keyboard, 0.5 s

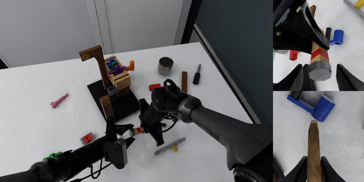R 30 569 237, -23 97 0, 34 8 -94, 15. L -22 557 216, 72 42 55, 8 75 -66, 44. Camera 646, 0 81 58, 100 0 0

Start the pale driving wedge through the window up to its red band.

R> x15 L> r1 x44
